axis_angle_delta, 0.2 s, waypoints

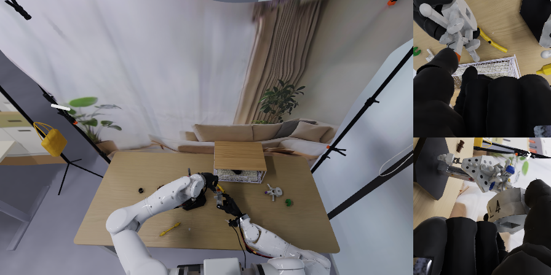R 406 -46 175, 19 92 33, -94 8 33, 57, tips -15 -109 213, 0 -179 208, -20 -127 106, -7 -125 94, 13 -116 90. L 447 -24 290, -32 -59 -74, 94 -8 -34, 21, tips -14 138 205, 3 162 198, -19 130 105, -5 128 94, 12 123 87. Camera -52 61 1270, 67 -4 -74, -5 -100 1

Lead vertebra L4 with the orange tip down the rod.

right position: 0.0 0.0 0.1; rotation: 0.65 -0.56 0.52 0.1; gripper: 4.0; thumb: -0.1 0.0 0.0; index: 0.0 -0.1 0.0
left position: -0.4 -0.9 -1.2; rotation: 0.50 -0.73 -0.47 0.8; gripper: 2.4; thumb: 0.0 0.0 0.0; index: 0.0 -0.1 0.0
